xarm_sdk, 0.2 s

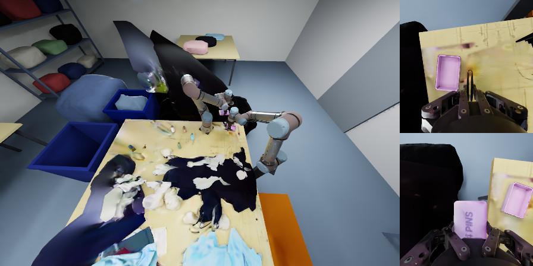R -293 -318 92, 0 0 -100, 77 64 0, 80. L -105 -148 70, 0 0 -100, 90 44 0, 19. Camera 751 66 1152, -46 -34 -82, -59 80 0
right.set_servo_cartesian([-292.9, -318.4, 92.4, -179.8, -0.1, 130.0])
right.set_gripper_position(773)
left.set_servo_cartesian([-105.5, -147.9, 70.5, -179.9, -0.2, 116.2])
left.set_gripper_position(187)

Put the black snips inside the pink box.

right.set_servo_cartesian([-293.0, -318.5, 92.3, -179.8, -0.1, 130.0])
right.set_gripper_position(627)
left.set_servo_cartesian([-189.8, -145.8, 53.9, -180.3, -0.3, 111.0])
left.set_gripper_position(0)
